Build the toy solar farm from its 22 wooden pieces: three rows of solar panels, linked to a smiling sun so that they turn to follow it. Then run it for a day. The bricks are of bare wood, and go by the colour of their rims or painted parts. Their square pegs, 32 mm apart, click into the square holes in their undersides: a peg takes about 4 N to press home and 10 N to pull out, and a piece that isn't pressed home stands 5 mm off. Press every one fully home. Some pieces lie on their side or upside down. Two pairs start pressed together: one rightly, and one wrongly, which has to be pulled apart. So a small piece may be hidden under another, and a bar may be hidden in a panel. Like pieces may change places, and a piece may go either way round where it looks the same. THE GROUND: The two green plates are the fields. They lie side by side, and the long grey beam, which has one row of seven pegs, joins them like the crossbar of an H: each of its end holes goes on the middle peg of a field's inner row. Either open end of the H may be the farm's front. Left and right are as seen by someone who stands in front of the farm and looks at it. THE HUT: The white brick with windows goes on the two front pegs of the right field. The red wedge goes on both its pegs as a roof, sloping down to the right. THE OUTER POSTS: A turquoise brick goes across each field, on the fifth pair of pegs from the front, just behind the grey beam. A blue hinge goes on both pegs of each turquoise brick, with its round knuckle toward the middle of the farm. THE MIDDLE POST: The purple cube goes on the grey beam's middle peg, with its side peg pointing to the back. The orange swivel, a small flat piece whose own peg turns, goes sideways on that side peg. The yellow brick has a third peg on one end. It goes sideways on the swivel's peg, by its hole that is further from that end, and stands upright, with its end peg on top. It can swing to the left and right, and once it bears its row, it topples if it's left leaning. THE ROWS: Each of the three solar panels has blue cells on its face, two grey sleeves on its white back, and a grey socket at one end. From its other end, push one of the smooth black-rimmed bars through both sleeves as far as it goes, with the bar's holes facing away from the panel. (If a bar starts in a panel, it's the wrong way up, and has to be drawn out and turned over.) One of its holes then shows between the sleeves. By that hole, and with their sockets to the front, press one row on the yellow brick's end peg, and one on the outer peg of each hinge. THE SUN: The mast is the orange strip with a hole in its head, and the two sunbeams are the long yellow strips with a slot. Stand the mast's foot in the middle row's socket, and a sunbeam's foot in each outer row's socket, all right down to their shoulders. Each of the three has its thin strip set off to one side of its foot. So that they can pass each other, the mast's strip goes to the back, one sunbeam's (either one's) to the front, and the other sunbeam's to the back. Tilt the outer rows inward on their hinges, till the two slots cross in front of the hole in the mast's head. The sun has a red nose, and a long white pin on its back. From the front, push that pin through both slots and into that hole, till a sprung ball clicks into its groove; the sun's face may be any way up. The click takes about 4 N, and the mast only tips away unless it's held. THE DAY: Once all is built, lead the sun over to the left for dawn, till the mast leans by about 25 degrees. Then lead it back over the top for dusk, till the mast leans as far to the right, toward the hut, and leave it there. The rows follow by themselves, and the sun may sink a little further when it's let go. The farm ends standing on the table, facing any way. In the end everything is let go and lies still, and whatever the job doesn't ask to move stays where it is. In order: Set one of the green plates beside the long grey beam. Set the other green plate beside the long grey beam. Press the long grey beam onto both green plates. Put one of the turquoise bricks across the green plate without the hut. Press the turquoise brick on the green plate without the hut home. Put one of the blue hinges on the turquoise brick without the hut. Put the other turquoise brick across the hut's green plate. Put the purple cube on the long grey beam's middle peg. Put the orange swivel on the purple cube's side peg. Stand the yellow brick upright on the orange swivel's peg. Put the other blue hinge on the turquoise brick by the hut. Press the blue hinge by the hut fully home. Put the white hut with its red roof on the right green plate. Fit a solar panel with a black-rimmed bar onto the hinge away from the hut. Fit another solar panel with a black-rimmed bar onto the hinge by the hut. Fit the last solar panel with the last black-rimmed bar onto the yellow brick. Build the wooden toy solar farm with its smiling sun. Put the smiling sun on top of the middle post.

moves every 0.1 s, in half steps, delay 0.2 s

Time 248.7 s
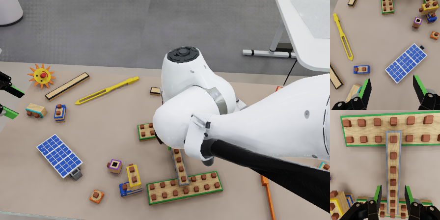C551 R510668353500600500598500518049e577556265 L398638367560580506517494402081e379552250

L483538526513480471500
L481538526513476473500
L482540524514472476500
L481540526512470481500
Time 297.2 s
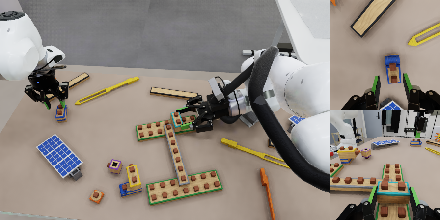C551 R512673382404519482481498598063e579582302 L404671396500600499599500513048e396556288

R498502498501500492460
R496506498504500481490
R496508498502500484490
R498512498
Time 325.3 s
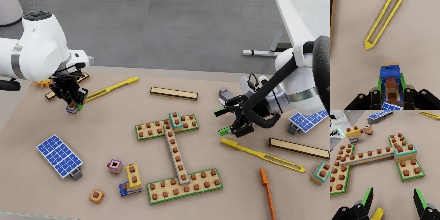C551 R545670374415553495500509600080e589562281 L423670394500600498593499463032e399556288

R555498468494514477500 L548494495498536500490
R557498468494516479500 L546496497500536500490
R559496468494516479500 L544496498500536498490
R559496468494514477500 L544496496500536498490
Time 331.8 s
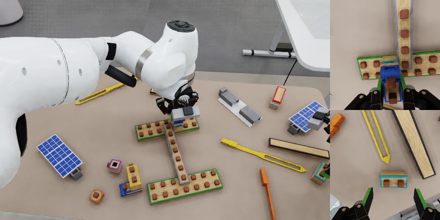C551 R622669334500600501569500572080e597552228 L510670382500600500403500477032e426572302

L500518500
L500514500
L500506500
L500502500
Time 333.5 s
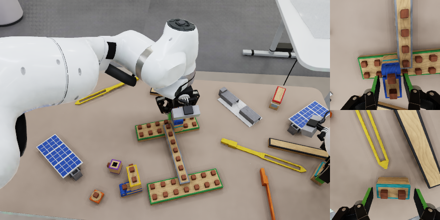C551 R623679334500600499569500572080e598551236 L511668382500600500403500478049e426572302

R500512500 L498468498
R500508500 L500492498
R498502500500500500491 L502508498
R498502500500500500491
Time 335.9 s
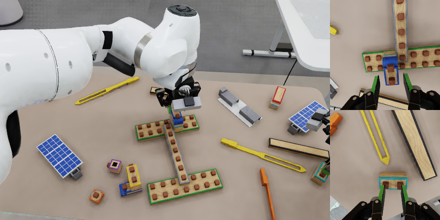C551 R622671334500600500569500572031e597551230 L511660382500600500402500478049e425571300

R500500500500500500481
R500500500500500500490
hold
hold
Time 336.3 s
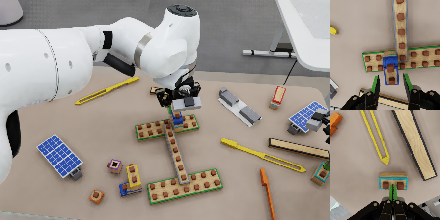C551 R622671334500600500569500572000e597551230 L511660382500600500402500478049e425571300

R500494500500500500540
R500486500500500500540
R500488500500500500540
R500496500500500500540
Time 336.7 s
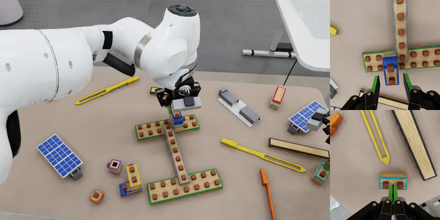C551 R622670334500600500569500572007e597551230 L511660382500600500402500478049e425571300

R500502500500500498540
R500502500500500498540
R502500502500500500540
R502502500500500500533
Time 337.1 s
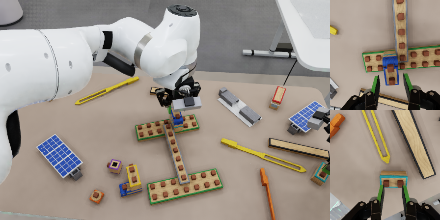C551 R622669334500600500569500572043e597552229 L511660382500600500402500478049e425571300

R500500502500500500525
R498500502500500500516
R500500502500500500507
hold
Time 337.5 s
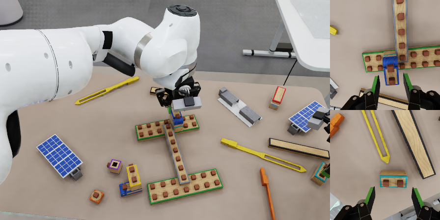C551 R622669334500600500569500572077e597551229 L511660382500600500402500478049e425571300

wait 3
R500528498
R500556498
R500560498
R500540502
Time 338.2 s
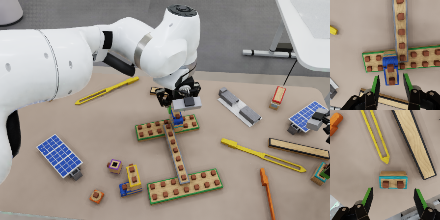C551 R622672334500600500569500572080e597551231 L511660382500600500402500478049e425571300

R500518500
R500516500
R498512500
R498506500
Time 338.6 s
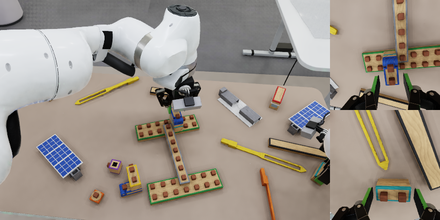C551 R623680333500600500569500572080e598551237 L511660382500600500402500478049e425571300

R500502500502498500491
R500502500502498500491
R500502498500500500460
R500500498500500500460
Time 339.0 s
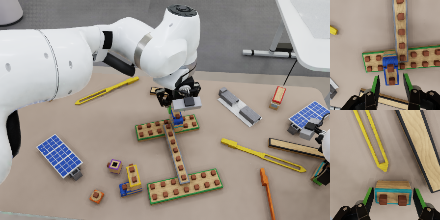C551 R623682334500600500569500573074e598551238 L511660382500600500402500478049e425571300

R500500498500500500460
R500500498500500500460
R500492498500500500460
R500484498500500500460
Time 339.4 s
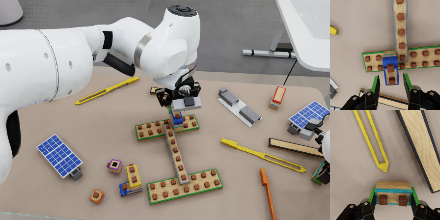C551 R623682334500600500569500573064e598551237 L511660382500600500402500478049e425571300

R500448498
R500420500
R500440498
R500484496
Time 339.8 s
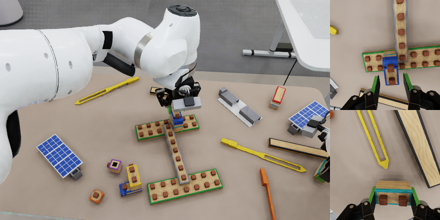C551 R623675334500600501569499573064e598551234 L511660382500600500402500478049e425571300

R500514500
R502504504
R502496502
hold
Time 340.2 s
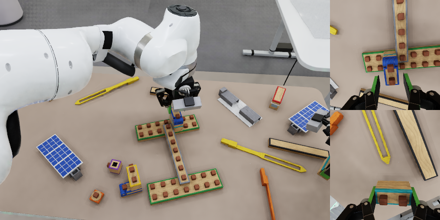C551 R622671333500600500569500573064e597551229 L511660382500600500402500478049e425571300

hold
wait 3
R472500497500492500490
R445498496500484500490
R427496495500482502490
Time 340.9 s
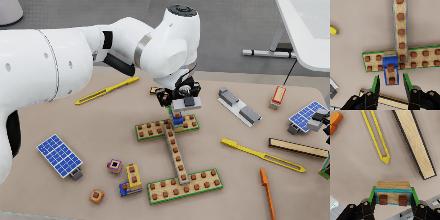C551 R622670333500600500568500574064e597552229 L511660382500600500402500478049e425571300

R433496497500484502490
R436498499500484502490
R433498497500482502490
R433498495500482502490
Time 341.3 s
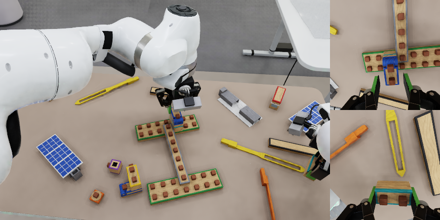C551 R608670333500600500558500582064e597552225 L511660382500600500402500478049e425571300

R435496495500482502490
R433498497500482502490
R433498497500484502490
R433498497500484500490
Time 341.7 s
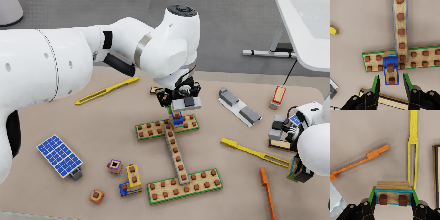C551 R595669332500600500546500589064e597552223 L511660382500600500402500478049e425571300

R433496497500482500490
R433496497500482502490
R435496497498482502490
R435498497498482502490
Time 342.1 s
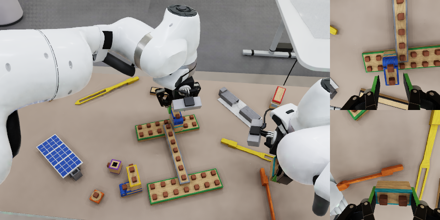C551 R581669331500600501533499594064e597552224 L511660382500600500402500478049e425571300

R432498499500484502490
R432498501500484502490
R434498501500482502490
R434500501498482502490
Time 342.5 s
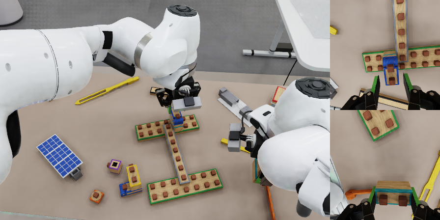C551 R567668330499600501521500598064e597552225 L511660382500600500402500478049e425571300

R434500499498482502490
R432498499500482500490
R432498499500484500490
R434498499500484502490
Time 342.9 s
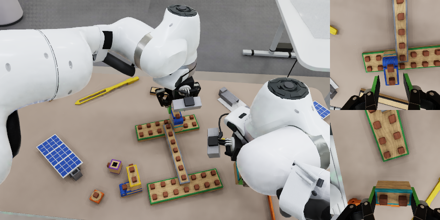C551 R553667329499600500507500600064e596551229 L511660382500600500402500478049e425571300

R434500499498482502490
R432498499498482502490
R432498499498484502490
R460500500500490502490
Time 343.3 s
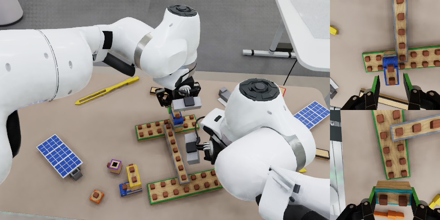C551 R540667328499600500493500600064e594551233 L511660382500600500402500478049e425571300

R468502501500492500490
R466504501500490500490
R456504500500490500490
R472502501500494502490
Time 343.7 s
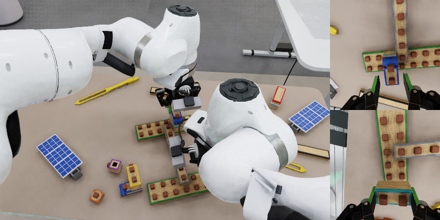C551 R531667328499600500485500599064e592551237 L511660382500600500402500478049e425571300

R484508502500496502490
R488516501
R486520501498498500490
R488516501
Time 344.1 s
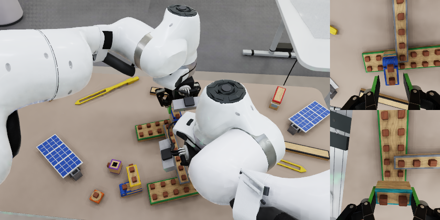C551 R526667328498600500480499598064e590551239 L511660382500600500402500478049e425571300

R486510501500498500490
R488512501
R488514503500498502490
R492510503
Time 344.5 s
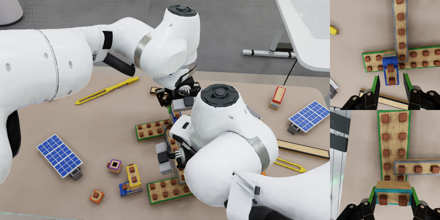C551 R524670327499600500479500598064e589551242 L511660382500600500402500478049e425571300

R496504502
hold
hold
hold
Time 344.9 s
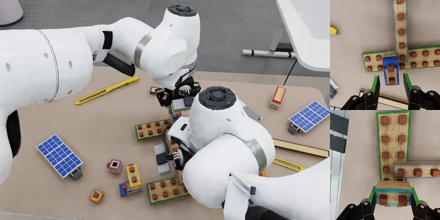C551 R523672328498600500479500598064e588551243 L511660382500600500402500478049e425571300

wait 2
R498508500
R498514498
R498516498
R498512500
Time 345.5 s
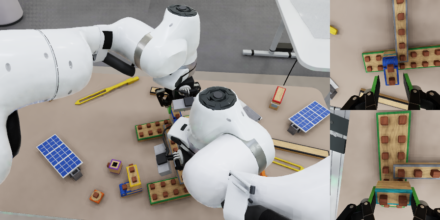C551 R523672328498600500479500598064e588551243 L511660382500600500402500478049e425571300

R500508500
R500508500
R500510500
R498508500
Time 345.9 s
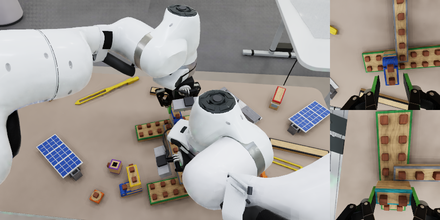C551 R523674328498600500478500598064e587551245 L511660382500600500402500478049e425571300

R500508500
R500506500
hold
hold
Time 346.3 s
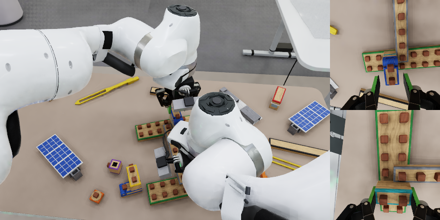C551 R523676328497600500478500598064e587551245 L511660382500600500402500478049e425571300

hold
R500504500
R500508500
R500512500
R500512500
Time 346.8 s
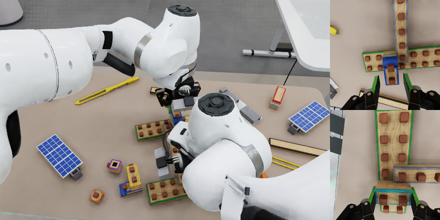C551 R523676328498600500479500598064e586551246 L511660382500600500402500478049e425571300

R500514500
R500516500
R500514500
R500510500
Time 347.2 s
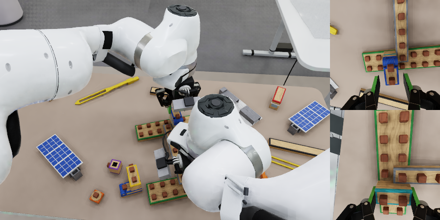C551 R523677328498600500479500598064e586551246 L511660382500600500402500478049e425571300

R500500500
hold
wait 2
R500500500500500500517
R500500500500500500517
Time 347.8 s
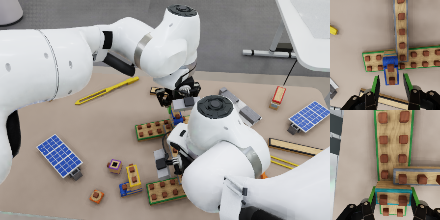C551 R522678328498600500478500598064e586551247 L511660382500600500402500478049e425571300

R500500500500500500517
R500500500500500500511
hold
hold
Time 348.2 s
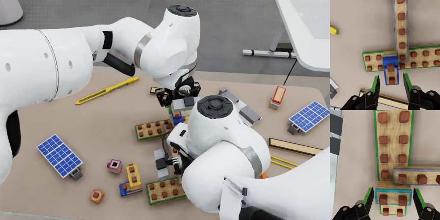C551 R522678328498600500479500598080e586551247 L511660382500600500402500478049e425571300

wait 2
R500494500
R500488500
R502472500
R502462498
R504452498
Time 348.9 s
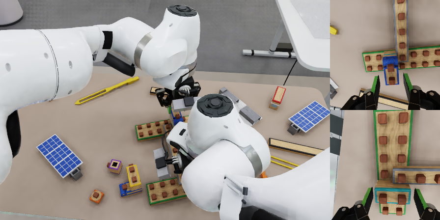C551 R522676328498600500478500598081e586551246 L511660382500600500402500478049e425571300

R502448498
R514444501
R524442502
R545450505 L496472496502492502500
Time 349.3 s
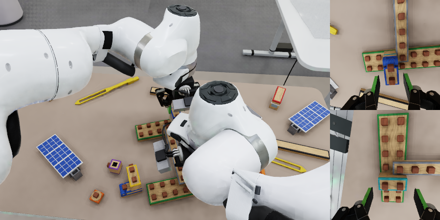C551 R523666328498600500479499598081e589551240 L511660382500600500402500478049e425570300

R553460509 L493442495505486506500
R559466510 L489424489507484507500
R559468510 L491430489507484507500
R559466508 L491440493505484508500
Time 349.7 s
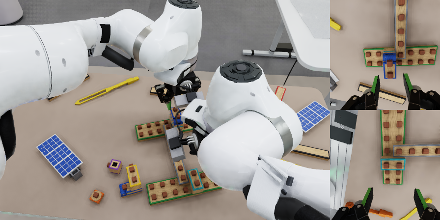C551 R532656330498600500479500598081e594551234 L510652381498600502404499471049e424569298

R559468510 L489436493505484508500
R559468510 L491432493505484508500
R559468510 L489434491507484505500
R559466510500500498500 L491436493507484507500
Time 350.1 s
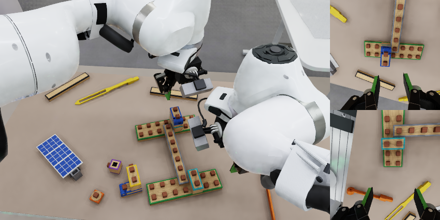C551 R544649332498600500479500598081e598552228 L508638380493600506409496459049e424567295

R557466510 L489434491505484508500
R557466510 L482440480505484508500
R559466510 L473448473505484506500
R559466510 L460466462507484505500
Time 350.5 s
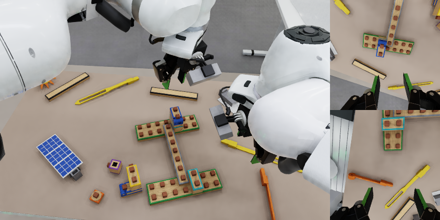C551 R556642335499600500479500598081e600552224 L506624377487599509415494448049e423565292

R557466508 L453474455507484507500
R557466510 L451488451507484507500
R559466510 L453492451505484506500
R557468510 L451498451505486506500
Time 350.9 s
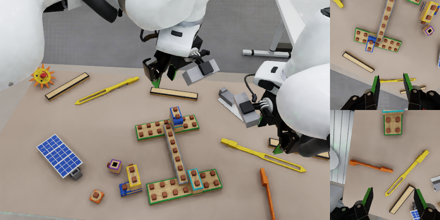C551 R569635337499600500479500598081e602553222 L498616369482598512422493438049e418560286

R557468508 L451500451507486507500
R557466508500498498500 L453508449507484507500
R559466510 L453512449507484505500
R557466510 L453520453507484505500
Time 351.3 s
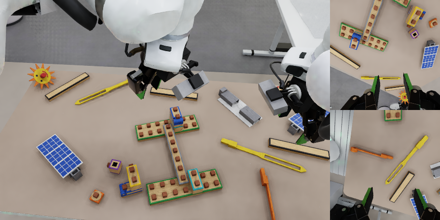C551 R581628340499600500479500598081e603553221 L488615359476596513430492429049e410555277

R558468512 L455526454509484505500
R547466505 L461538458507484507500
R536464500 L464546463507486505500
R544480494 L471554471507486505500
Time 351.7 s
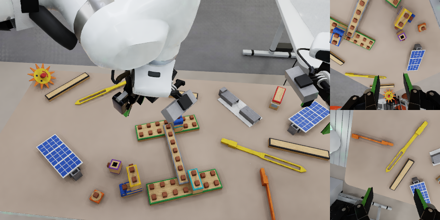C551 R593621342500600500479500598081e603553221 L478619349470594514440493420049e402552269

R557498492 L475560474507484505500
R565512491 L482564482507484505500
R560512494 L487564487507484505500
R560512494 L491566489507484507500
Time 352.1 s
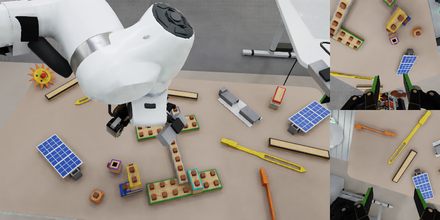C551 R604618341500600500479500598081e604554221 L472630343464592514450494413049e399551265

R562512494 L493568493507484507500
R562510494 L495570494507486505500
R560510496 L491568495507486505500
R534508499 L496538496504492504500
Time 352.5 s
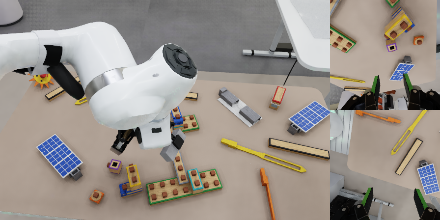C551 R617620340500600500479500598081e605554220 L470644340458590513462496408049e401552267

R508504501 L498532498504492504500
R492502503 L496532498504490504500
R498502500 L494544497504490504500
L500528500
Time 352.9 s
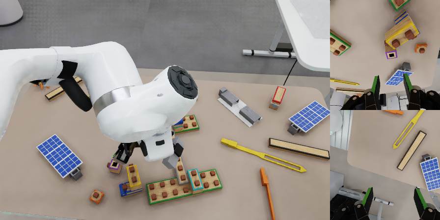C551 R623621340500600500478500598081e605554220 L468653339455588513469498405049e404552269

L496516500
L494516501500498502500
L492524499
L496520502502498502500
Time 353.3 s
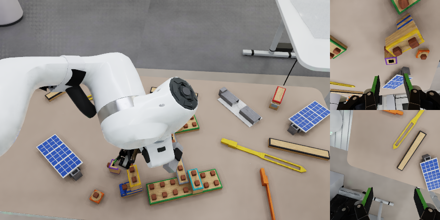C551 R623622340500600500479500598081e605554220 L467659339453588512473499404049e406553271

L496514500
L496512500
L496516500500498500500
L496516502
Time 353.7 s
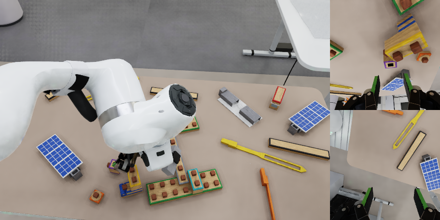C551 R623622340500600500478500598081e605554220 L466663339452587512474500403049e407553272

L498510500
hold
hold
hold
